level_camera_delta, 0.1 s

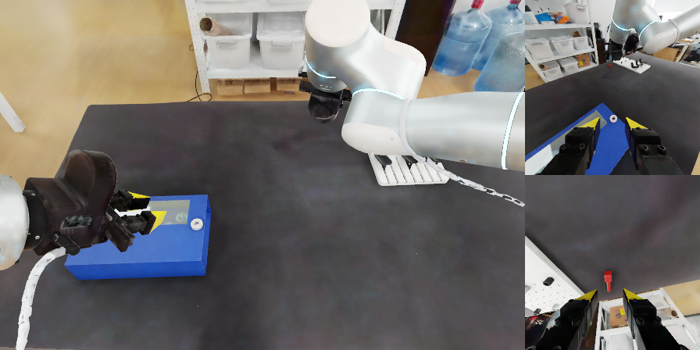R 161 532 722, 13 84 53, -96 -4 29, 37. L -177 422 304, 50 67 55, 74 0 -67, 36. Camera 595, -1 75 67, 100 1 0

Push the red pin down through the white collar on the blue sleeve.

R506505506501499498499 L500500500500500500501
